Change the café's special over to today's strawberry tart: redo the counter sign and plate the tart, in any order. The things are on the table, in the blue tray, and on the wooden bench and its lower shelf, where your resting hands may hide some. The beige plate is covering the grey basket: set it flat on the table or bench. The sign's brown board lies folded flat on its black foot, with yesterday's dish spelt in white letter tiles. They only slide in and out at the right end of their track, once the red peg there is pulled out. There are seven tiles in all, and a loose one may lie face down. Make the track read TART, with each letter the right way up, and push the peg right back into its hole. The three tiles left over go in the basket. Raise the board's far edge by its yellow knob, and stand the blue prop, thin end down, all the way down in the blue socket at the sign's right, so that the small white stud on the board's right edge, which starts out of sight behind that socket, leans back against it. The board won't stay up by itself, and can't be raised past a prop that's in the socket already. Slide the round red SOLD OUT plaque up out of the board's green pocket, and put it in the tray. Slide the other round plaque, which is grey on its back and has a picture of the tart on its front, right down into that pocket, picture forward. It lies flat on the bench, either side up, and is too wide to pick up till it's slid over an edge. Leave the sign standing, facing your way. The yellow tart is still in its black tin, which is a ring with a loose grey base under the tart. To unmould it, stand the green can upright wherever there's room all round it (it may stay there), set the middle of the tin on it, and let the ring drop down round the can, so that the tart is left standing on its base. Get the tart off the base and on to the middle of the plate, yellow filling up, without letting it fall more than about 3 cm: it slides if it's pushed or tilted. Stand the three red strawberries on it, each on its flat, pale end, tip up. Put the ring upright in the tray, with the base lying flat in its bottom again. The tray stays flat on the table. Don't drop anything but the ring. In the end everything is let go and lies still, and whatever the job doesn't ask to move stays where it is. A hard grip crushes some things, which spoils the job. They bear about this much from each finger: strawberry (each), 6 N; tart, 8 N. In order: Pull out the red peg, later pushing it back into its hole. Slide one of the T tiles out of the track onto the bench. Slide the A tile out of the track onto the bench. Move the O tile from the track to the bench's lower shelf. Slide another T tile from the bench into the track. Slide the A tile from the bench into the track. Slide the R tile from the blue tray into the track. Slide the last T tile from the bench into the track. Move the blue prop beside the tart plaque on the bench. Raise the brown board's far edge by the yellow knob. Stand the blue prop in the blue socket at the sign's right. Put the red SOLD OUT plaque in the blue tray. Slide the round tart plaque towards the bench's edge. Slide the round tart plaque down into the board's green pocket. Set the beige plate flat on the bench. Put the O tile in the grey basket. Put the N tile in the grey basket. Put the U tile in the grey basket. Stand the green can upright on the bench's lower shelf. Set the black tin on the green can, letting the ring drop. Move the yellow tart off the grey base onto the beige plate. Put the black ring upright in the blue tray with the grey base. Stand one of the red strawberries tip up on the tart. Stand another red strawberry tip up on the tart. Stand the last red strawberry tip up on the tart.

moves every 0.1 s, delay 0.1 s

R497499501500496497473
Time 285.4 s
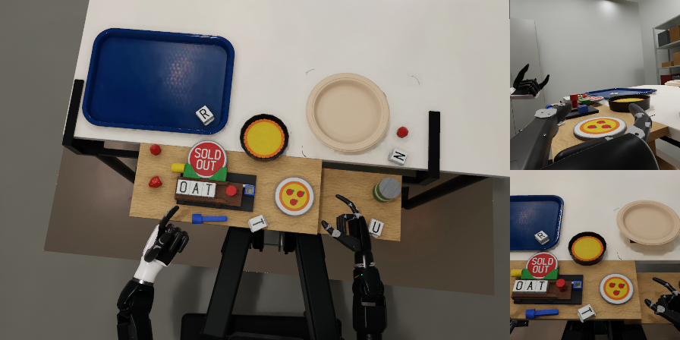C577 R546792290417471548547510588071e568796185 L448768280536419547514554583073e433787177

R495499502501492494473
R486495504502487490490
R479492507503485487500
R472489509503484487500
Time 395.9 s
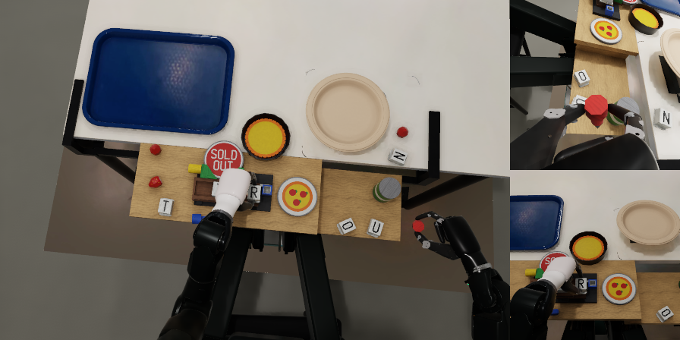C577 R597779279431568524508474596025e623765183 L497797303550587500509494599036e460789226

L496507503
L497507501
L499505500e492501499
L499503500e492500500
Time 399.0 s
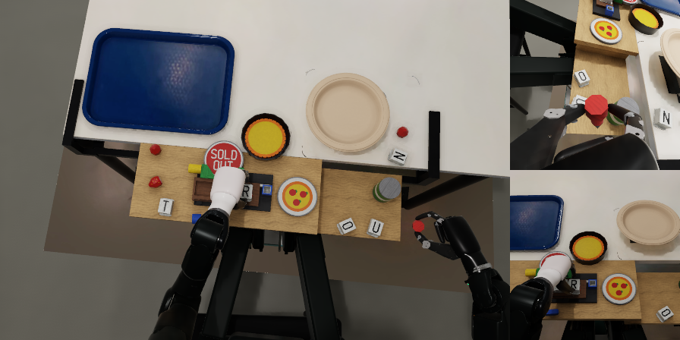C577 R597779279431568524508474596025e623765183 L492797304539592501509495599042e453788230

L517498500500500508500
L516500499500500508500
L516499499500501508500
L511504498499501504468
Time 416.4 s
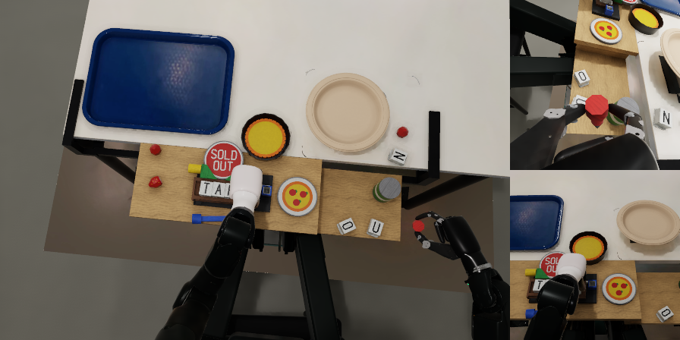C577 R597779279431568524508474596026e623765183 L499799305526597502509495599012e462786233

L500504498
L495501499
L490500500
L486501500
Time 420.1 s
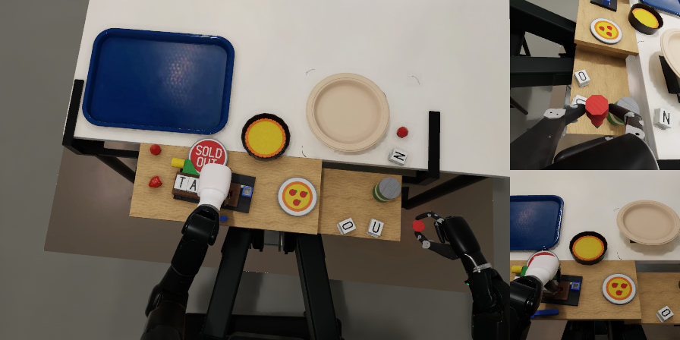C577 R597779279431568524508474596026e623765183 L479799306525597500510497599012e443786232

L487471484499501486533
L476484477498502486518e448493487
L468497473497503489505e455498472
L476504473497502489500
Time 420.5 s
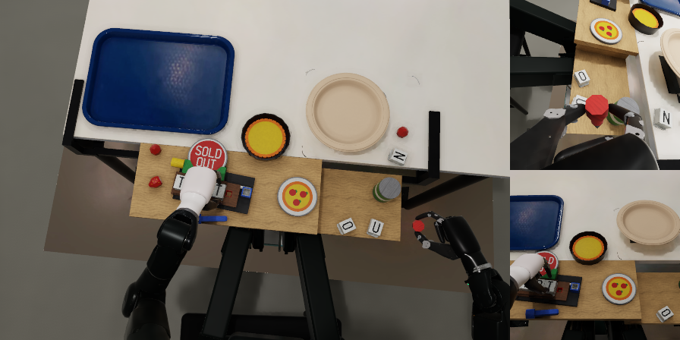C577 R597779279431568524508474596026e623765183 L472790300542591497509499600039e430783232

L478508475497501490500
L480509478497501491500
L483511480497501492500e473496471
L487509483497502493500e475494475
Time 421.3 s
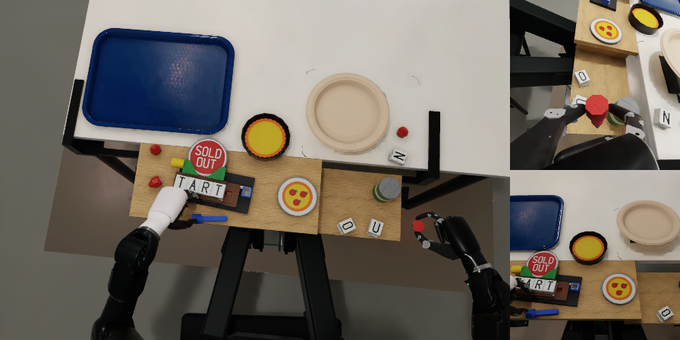C577 R597779279431568524508474596026e623765183 L459794289558581493510502600039e414782214

L503507492499502495500e491497490
L502508491498502496500
L503508491498503496500
L503507492499503496500
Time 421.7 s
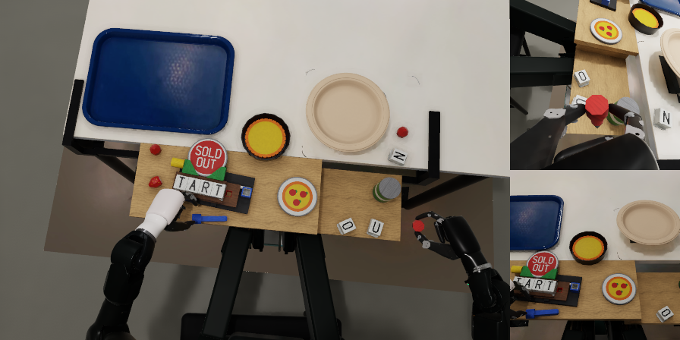C577 R597779279431568524508474596026e623765183 L457797288561579492510503599040e412781211

L504505493499502496500
L505503494499502497500
L506500496
L507499497
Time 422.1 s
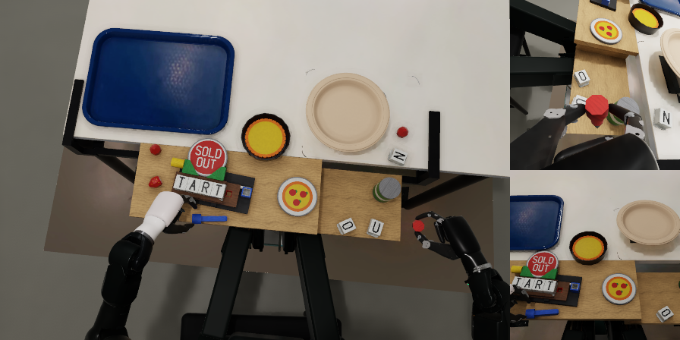C577 R597779279431568524508474596026e623765183 L457799287562578490511504599040e411781209

L507499497
L508499497
L506499498
L504499498
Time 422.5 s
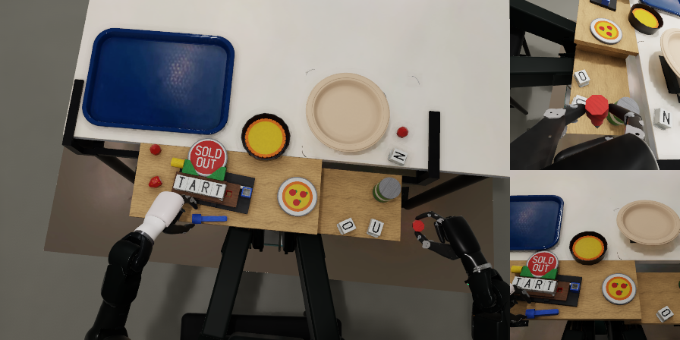C577 R597779279431568524508474596026e623765183 L457798286563577490512504599040e411781209

L503500499
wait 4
L500500500501499503500
L501501500501497507500
L502502499501496510500
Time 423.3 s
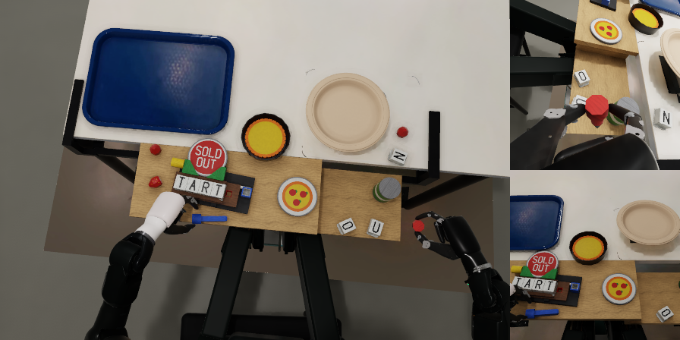C577 R597779279431568524508474596026e623765183 L457799287559580492510502599040e412781209

L505502498501497510500
L506506498501498507500
L505509498501498505500
L503507498500499503500
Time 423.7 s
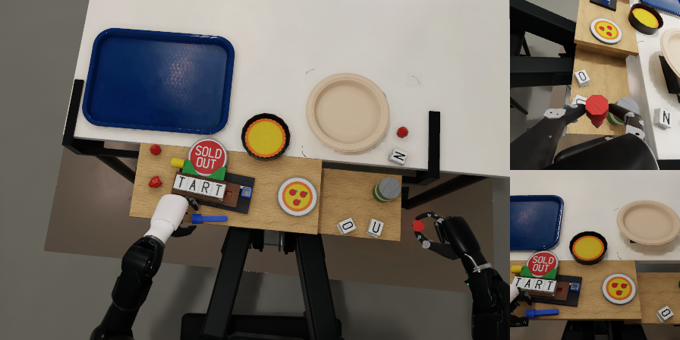C577 R597779279431568524508474596026e623765183 L458801286550586495507502600040e414782209

L502506499
L499507501e508504497
L498509500e509505495
L498509500
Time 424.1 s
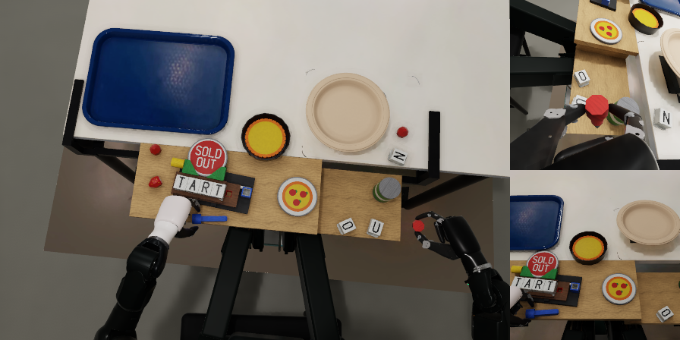C577 R597779279431568524508474596026e623765183 L459803285549587494507503600040e416783208

L498508501
L498505503
L499501505
L499499504501499501468
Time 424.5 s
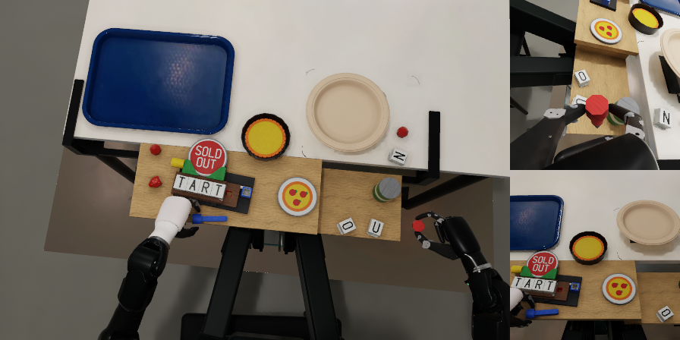C577 R597779279431568524508474596026e623765183 L458806285549587494507503600040e417784207

L499499502501499501468
L500499502500499500487
L500500502500499500493
L500499502500500500493
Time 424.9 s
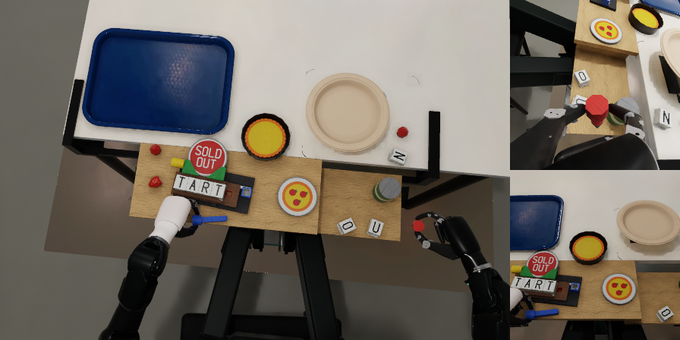C577 R597779279431568524508474596026e623765183 L458806286549587494506503600024e417784208

L499499502500500500493
L499499502
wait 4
L501489500500499500490
L502478501
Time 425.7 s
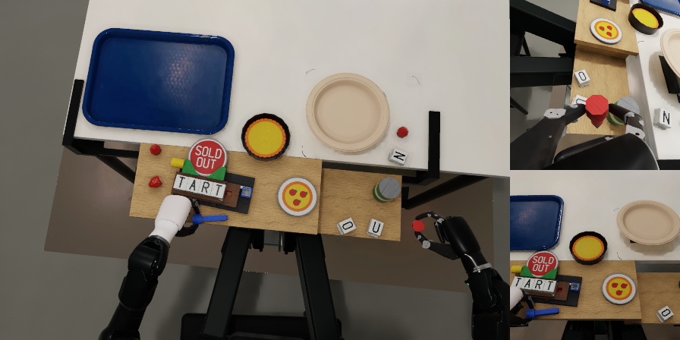C577 R597779279431568524508474596026e623765183 L458805286549587494506503600024e418784209

L514474509502498499490
L525477516502497499490
L532480518501497499490
L538483519501498499490
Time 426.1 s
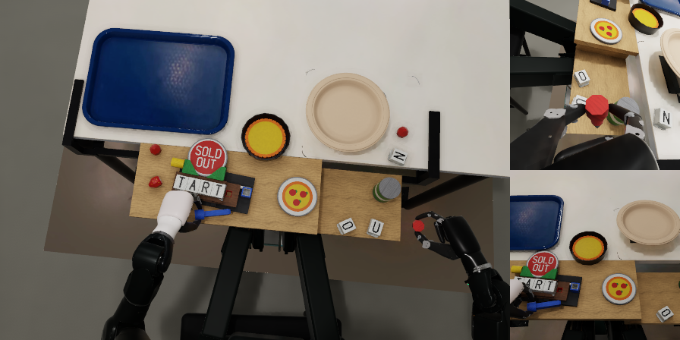C577 R597779279431568524508474596026e623765183 L462798289548587497501503600024e422785216

L538486521501498499490e546508529
L539488520501498498490e548506527
L542491519500498497490
L540492520500498498490
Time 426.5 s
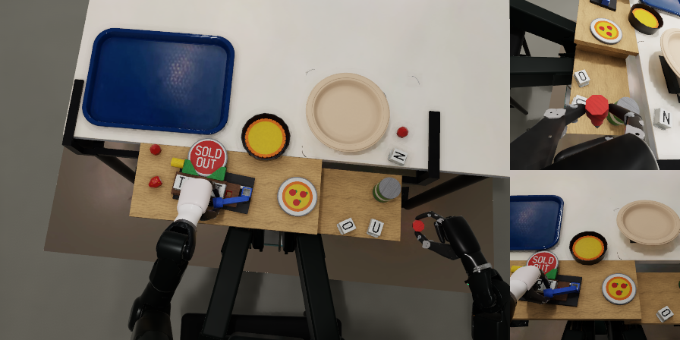C577 R597779279431568524508474596026e623765183 L477793297549587500495503600024e437787228

L538493520501498500490
L524494513
L526497511500500499490
L529500516500498499490
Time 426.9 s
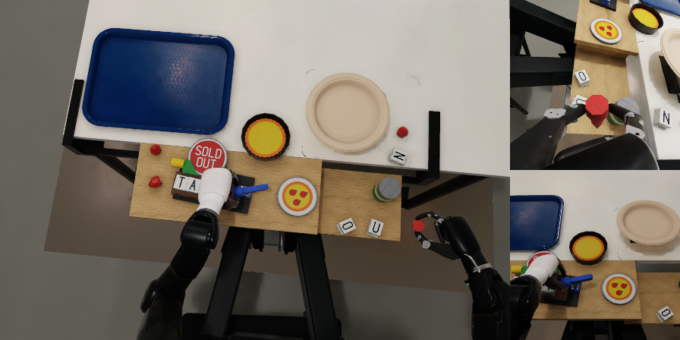C577 R597779279431568524508474596026e623765183 L486792303549587502493502600024e444785235

L537499519500498499490e548499509
L527497512e542501502
L528502510500499498490
L525508512500497499490
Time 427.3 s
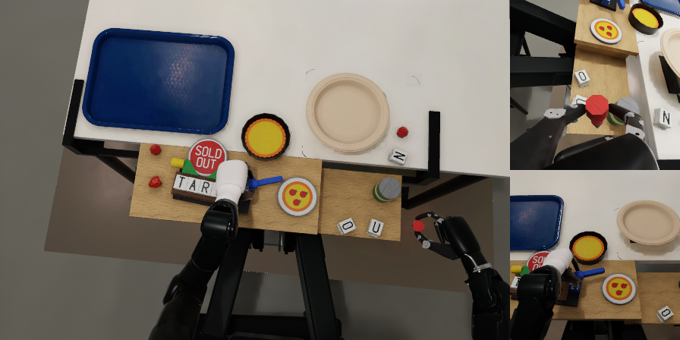C577 R597779279431568524508474596026e623765183 L497793309549587503490502599024e458784237

L525509512500497499490
L523506509e537498494
L517504506e535498492
L514507502499499498490
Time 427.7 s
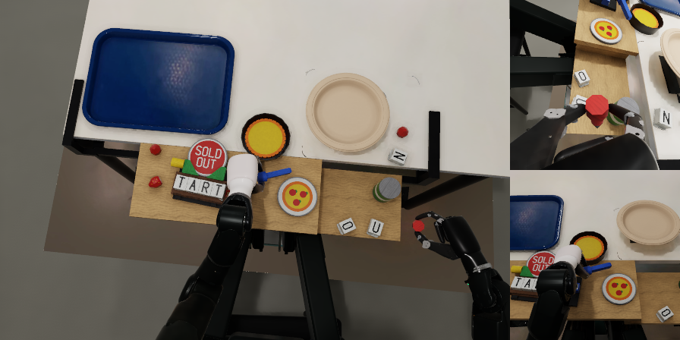C577 R597779279431568524508474596026e623765183 L504796313549587505487502599024e467784237

L509509501
L504509501
L503509500e516500491
L503509500499499500490e517500491
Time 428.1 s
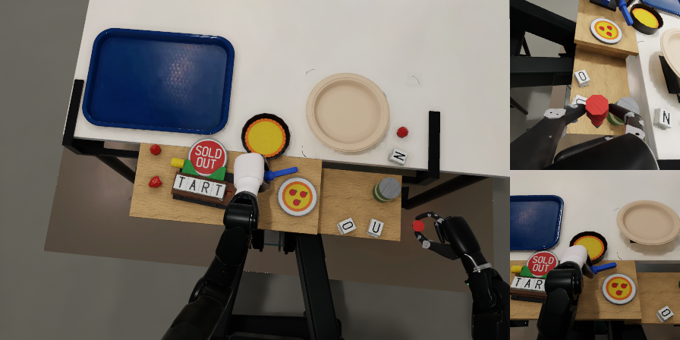C577 R597779279431568524508474596026e623765183 L505798315548587506486501599024e473783235

L506510498
L504509499
L501507500
L500505499
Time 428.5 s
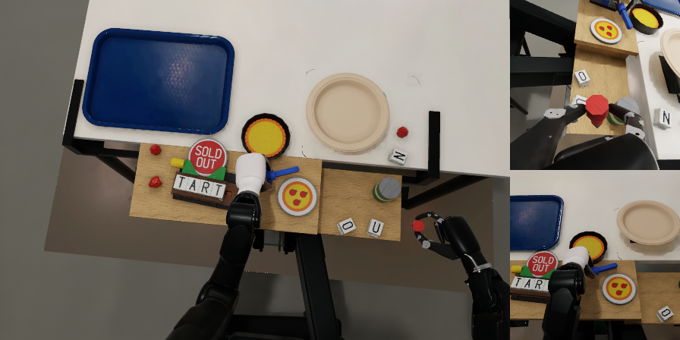C577 R597779279431568524508474596026e623765183 L507800315549587505486502599024e476783234

L500502499e505501496
L500502499e505500496
L501501499
L500502498
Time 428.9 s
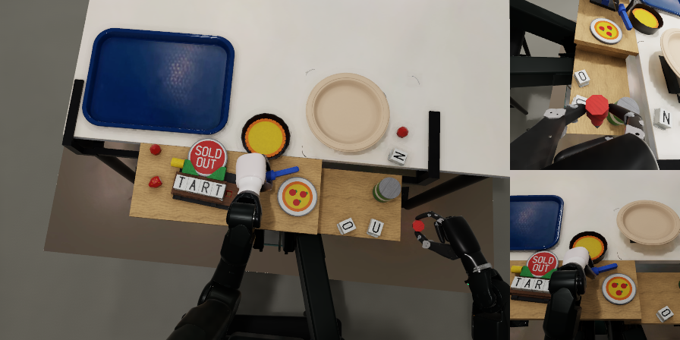C577 R597779279431568524508474596026e623765183 L507801315549587505486503599024e477783233

hold
hold
hold
hold
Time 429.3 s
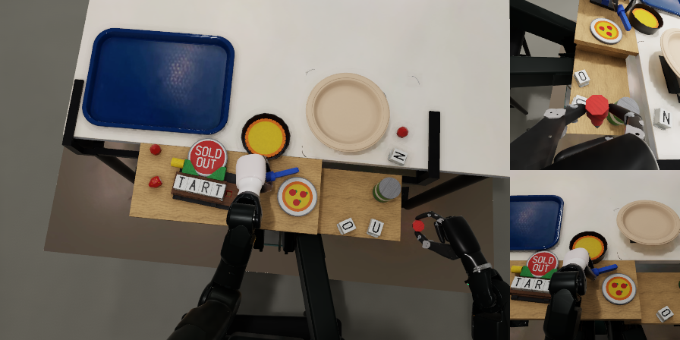C577 R597779279431568524508474596026e623765183 L507802314549587505485503599024e477783232

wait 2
L499503500
L499506500
L500507500
L500508499
L499508499
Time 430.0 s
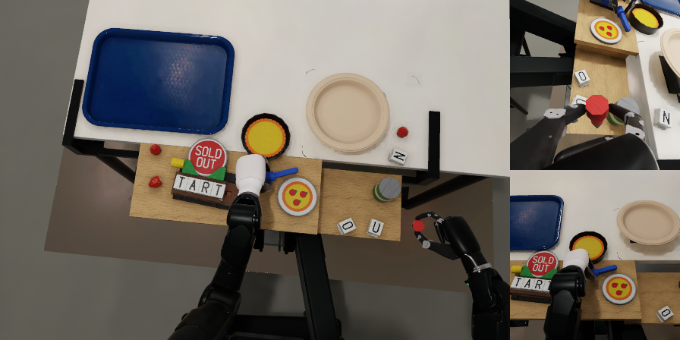C577 R597779279431568524508474596026e623765183 L507803315549587505485502599024e477784232

L499508498
L500505499
L500503499
L500501500500500499518
